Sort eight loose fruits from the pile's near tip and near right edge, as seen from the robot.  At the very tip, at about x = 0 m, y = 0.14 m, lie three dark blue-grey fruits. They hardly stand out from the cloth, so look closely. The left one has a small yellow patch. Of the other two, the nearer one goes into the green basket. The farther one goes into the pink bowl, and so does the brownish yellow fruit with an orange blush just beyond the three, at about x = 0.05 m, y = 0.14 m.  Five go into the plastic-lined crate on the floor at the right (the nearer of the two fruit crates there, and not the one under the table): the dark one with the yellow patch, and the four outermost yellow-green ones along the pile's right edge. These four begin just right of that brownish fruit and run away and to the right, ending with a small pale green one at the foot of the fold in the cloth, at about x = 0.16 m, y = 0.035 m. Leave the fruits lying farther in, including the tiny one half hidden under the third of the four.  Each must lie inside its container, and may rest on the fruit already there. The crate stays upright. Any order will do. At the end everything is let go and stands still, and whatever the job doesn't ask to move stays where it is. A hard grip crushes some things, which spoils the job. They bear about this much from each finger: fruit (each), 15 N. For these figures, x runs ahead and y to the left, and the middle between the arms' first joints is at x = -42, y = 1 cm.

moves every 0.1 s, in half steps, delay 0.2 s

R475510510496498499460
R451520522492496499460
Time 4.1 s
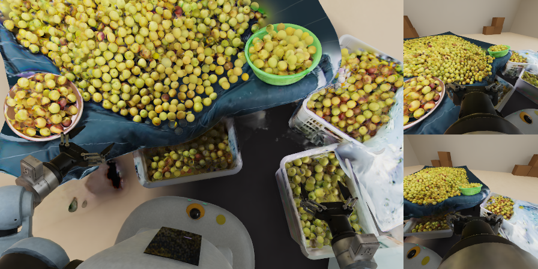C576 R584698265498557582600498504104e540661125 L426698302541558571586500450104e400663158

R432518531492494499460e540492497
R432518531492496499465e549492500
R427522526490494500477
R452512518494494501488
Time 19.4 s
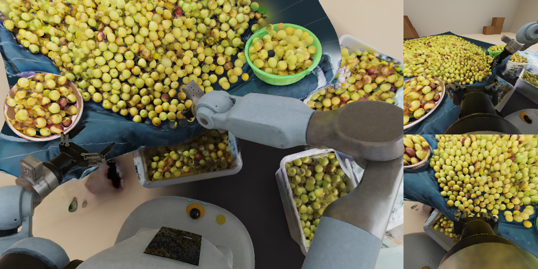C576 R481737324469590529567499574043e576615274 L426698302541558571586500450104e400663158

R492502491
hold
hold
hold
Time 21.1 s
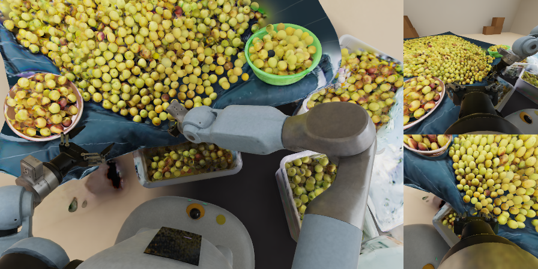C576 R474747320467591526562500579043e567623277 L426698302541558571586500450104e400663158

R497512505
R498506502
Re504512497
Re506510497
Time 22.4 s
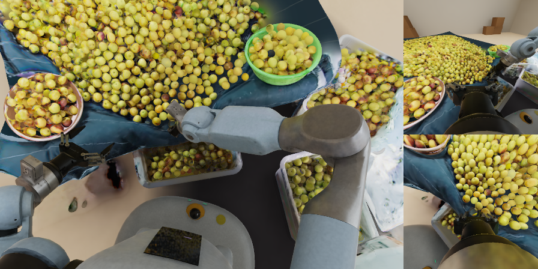C576 R473749321467591526562500578036e567626277 L426698302541558571586500450104e400663158

R500500500500500500492
R500500500500500500495
R500500500500500500495
R503480493500500500506
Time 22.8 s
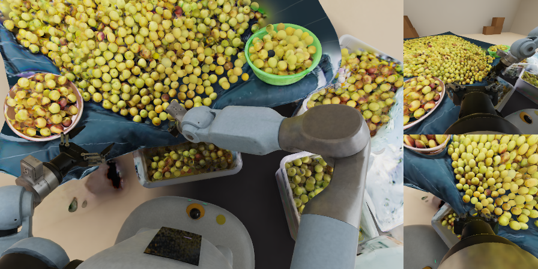C576 R473749321467591526562501578032e567625277 L426698302541558571586500450104e400663158

R504460489
R520444474500504500500
R534440460498510500500
R544442446496512501500
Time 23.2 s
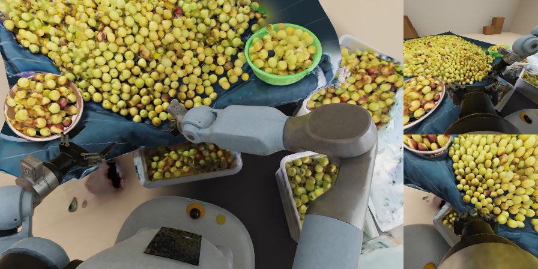C576 R475744319467591526563500578032e570622276 L426698302541558571586500450104e400663158

R545442444498512500500
R537454453498508500500e536446482
R524462462498506502500e521446491
R515478481
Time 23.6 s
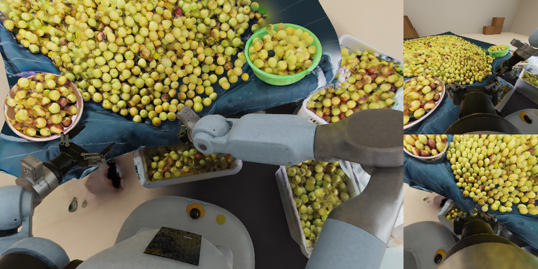C576 R485733310471591528570501571032e581615271 L426698302541558571586500450104e400663158

R507494491
hold
hold
hold
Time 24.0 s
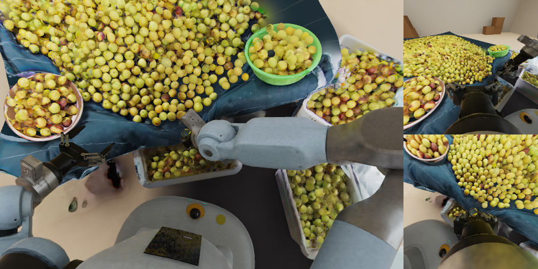C576 R487729307471591528571501570032e584610269 L426698302541558571586500450104e400663158

R530518507496508501500e511502494
R613568520486532500500e540512471
R731630527476562500500e575526441
R837674501473582496500e599536413
R730614491485552494500e561524441
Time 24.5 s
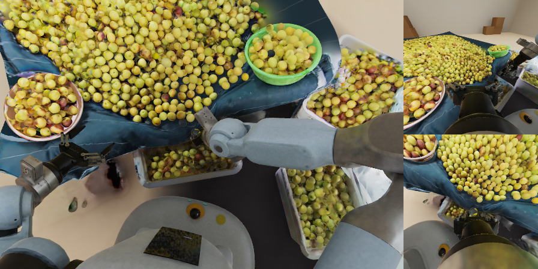C576 R502738309473593526581508558032e589611266 L426698302541558571586500450104e400663158

R760610451489554492500e560522431
R838622400489572494500e575522401
R788598404488552486500e556518422
R737564388494540487500e540512433
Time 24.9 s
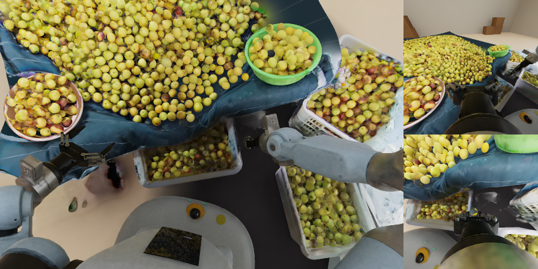C576 R572769299490597523599510505032e605616249 L426698302541558571586500450104e400663158

R732546381500542490500e539508427
R694538387493530485500e529508443
R584514444497512494500e512504474
R525500494e503500493
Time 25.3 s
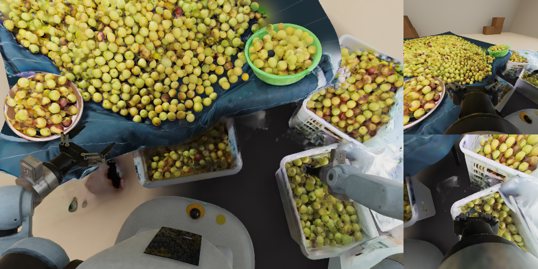C576 R612779278503598521598501481032e614618235 L426698302541558571586500450104e400663158

R524502488
hold
hold
hold
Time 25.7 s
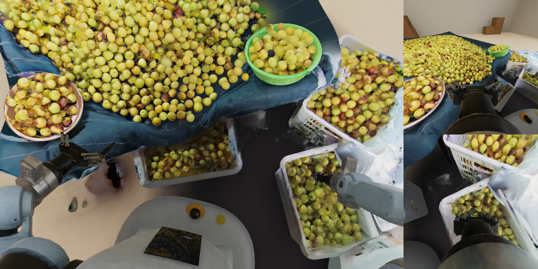C576 R619780274504598521597500477032e615619232 L426698302541558571586500450104e400663158

hold
R503518508
R506532511
R508532511
R510526509
R507520507
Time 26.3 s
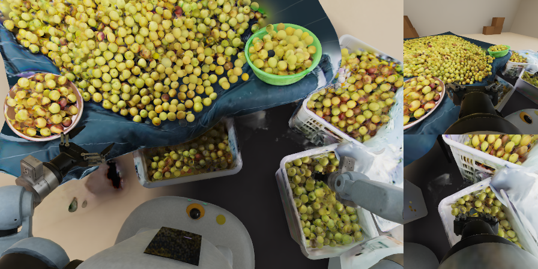C576 R619784276504598521597501477032e614623234 L426698302541558571586500450104e400663158

R507516505
R507514505
R505512505
R505510503
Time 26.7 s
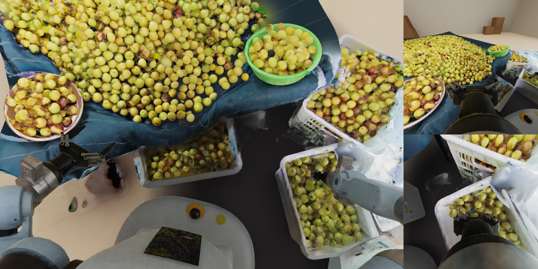C576 R620788277504598521597501477032e612626236 L426698302541558571586500450104e400663158

R503512504
R503510504
R502506502
hold
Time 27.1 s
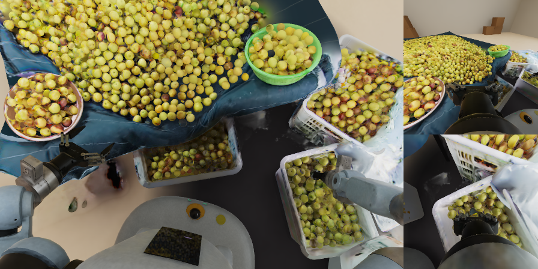C576 R620790278504598521597501477032e611629237 L426698302541558571586500450104e400663158

hold
hold
hold
R500500502500500500514
R500498500500500500510
